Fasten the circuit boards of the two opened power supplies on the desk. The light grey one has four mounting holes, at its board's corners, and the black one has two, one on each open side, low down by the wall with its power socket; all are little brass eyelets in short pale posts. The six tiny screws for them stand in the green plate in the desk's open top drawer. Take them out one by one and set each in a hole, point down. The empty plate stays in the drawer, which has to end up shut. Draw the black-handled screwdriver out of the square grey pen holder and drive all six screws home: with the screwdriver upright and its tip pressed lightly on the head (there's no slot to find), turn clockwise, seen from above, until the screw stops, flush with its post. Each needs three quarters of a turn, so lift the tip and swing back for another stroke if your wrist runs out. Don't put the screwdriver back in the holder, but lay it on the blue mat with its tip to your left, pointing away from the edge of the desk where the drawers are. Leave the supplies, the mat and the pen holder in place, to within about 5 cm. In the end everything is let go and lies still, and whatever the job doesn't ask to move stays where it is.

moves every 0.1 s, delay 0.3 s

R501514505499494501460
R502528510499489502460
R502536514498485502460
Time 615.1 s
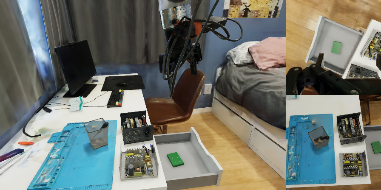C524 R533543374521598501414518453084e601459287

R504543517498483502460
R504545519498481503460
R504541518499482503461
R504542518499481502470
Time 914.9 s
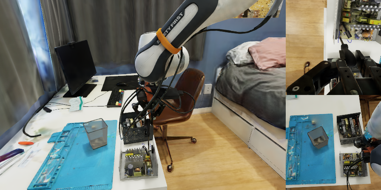C524 R503593388497600499401497484020e578466318

R501503498498538499490
R501503498498539499490
R501503498498539499490
R501503498498539498490
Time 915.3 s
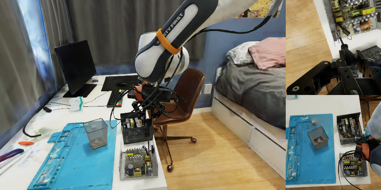C524 R503593389496600500403497523020e578466318

R501503499498539498490
R501503499498539498490
R501503499499539498490
R501503499499539498490
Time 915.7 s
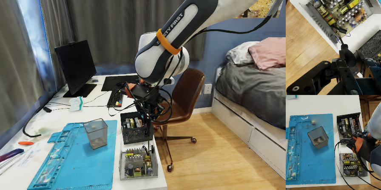C524 R503593389496600500420497561020e578466317

R502503499499539498490
R502503499499539498490
R502503500499539498490
R502503500499539498490
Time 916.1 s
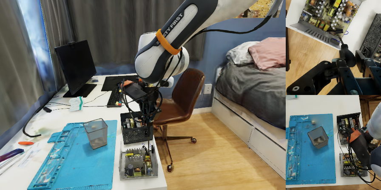C524 R503593389496600500447498585020e577466317

R502503500499539498490
R502503500499533498490
R502502500499527498490
R501502500499517498490
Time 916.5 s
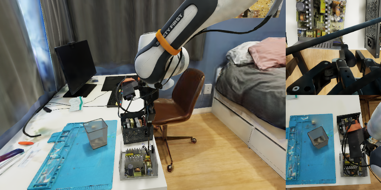C524 R503594389497600501492499600020e577466317

R501502499499509498490
R501502499499504498490
R501502499
R501502499
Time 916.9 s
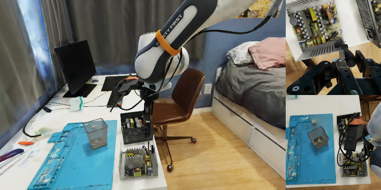C524 R503594389497600501518499598020e577466317

R501502499
R501502499
R501502499
R501500499
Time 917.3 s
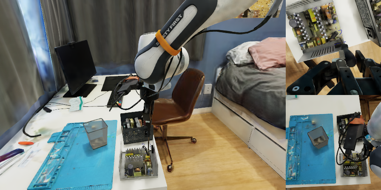C524 R503594389497600501521499598020e577466317

R501498499
R501493499
R501488499
R501473499
R501458499
R500437500500491499490
R499419502500483499490
R498434504500481500490
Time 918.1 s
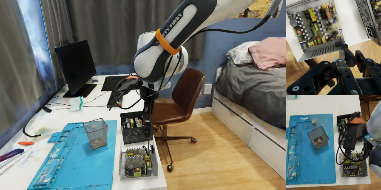C524 R503592389498600500521500598020e578465316

R498455506501482500490
R499479508501484499490
R499493509501485498490
R497496511500486498490
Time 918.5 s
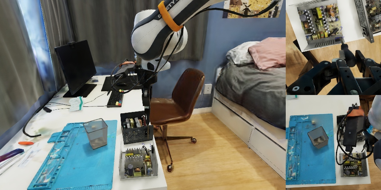C524 R502576389499600499511501599020e583463314

R496495511500488499490
R497493511501468499490
R498491509500448500490
R500490508500433500490
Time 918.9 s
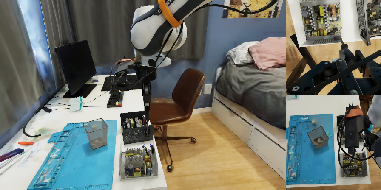C524 R502575390500600500499500600020e583463314

R501489508500427500490
R501489508501423500490
R501489507501422500490
R501490507501421500490
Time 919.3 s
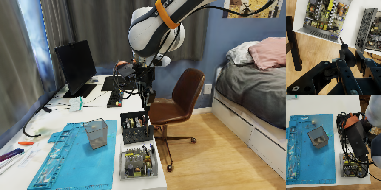C524 R501576390500600499454501589020e581464314

R501489508501421501490
R502489508501443501490
R502489509501466501490
R501489508501482500490
